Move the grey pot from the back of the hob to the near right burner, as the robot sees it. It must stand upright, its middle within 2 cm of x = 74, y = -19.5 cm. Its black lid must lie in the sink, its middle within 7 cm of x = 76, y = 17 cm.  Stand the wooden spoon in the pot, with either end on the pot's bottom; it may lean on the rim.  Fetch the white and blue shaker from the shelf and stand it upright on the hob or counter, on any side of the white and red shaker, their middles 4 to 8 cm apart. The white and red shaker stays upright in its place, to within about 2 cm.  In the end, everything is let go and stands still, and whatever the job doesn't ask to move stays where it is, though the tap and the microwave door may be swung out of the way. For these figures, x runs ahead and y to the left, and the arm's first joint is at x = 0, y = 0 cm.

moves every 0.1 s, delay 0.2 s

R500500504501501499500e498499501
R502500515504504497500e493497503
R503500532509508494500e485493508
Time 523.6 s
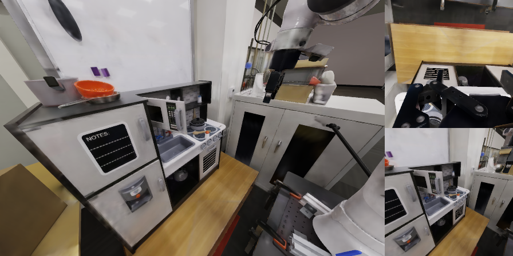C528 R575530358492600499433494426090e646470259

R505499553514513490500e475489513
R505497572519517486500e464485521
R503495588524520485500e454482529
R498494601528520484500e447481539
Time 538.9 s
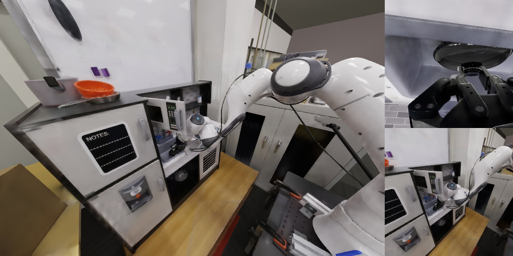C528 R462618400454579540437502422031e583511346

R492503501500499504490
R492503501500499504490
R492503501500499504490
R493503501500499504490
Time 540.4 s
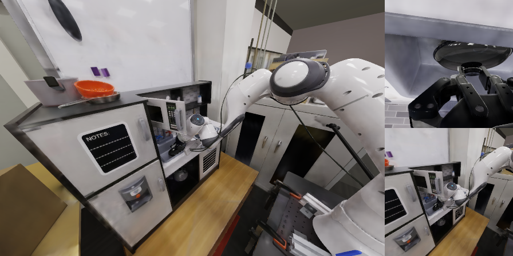C528 R461618401453579540438502422031e583511346

R496503500
R496503500
R496503500
R496503500
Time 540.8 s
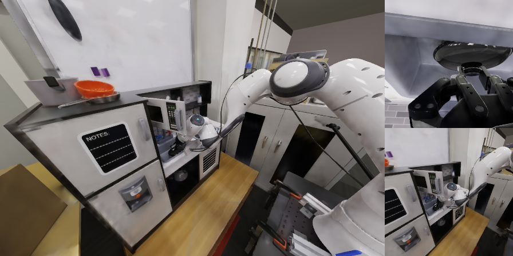C528 R461618401453578540437502422031e583511346

R496503500
R496503500
R497502500
R498502500
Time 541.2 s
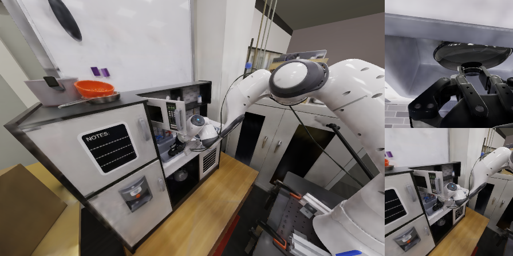C528 R460618401451578540438501422031e583512346

R499502500
R500502500
R500502499
R500502499
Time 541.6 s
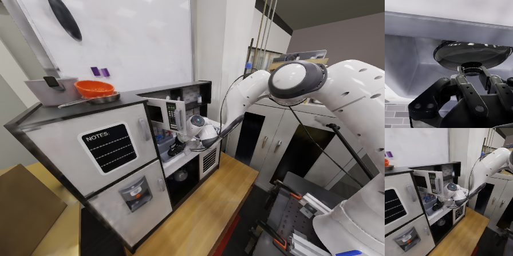C528 R460618401451577540438501422031e582512346

R500502499499500500520
R500502499499500500520
R500502499499500500520
R500501500499500500513
R500498501
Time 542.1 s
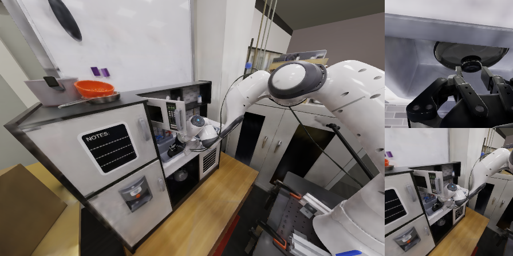C528 R460619401451578539438500422042e582513346

R500496501
R500495501
R500496501
R500496501
R500496501
R500496501
R500496501
R503483499
R507470498
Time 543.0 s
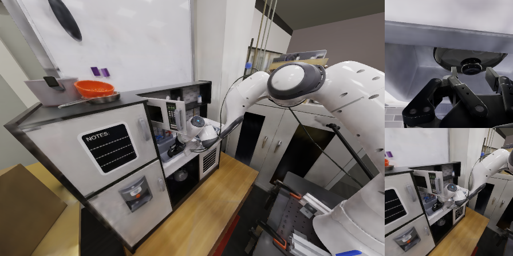C528 R460619401451578539438500422051e582513346

R513450496
R521434494501498498500
R537431497501494498500
R551434502502491497500
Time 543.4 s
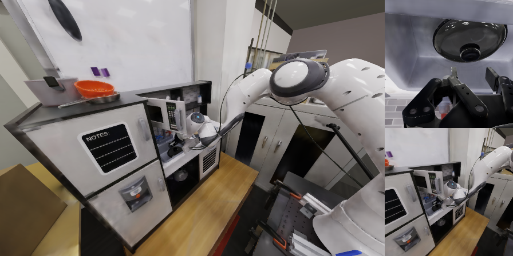C528 R458609402448576539437497422051e586508345

R560454508501487497500
R562472512501485497500
R559486512500484497500
R542495503500487498500
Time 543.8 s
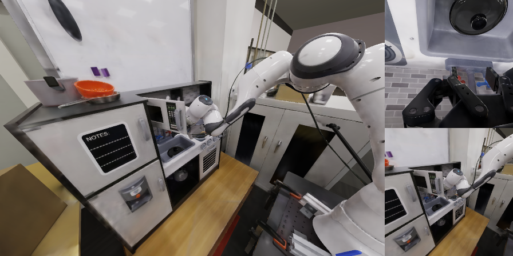C528 R467592407445575537443498418051e596499345

R535496502500486499500
R532495503500484500500
R534493509499483501500
R529495507499486500500
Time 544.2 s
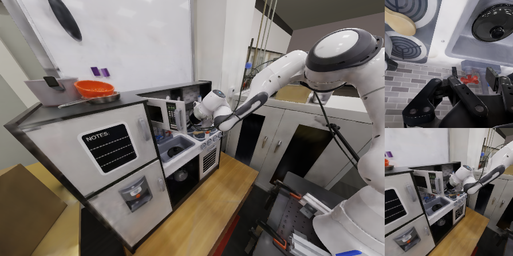C528 R481589413442575531453500412051e612499348

R531497510499485501500
R531498510500484501500
R534497512500481501500
R526496508499485502500
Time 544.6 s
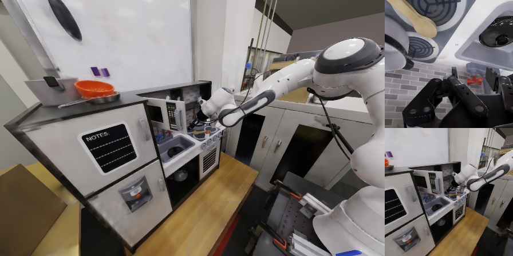C528 R492588420438575523465500406051e627507353

R527496511499484502495
R528497513500483503495
R530497517500481503500
R534497522501480503500
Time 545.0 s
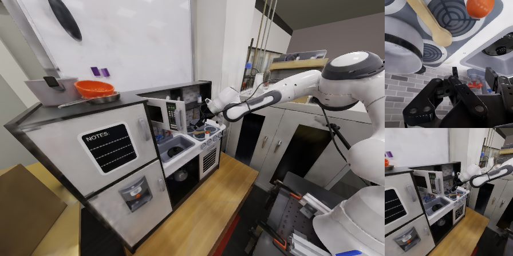C528 R502590424435575514479499402046e640517356

R535498524501480504500
R531497522501481504500
R526497519500483504500
R521495515500485504500
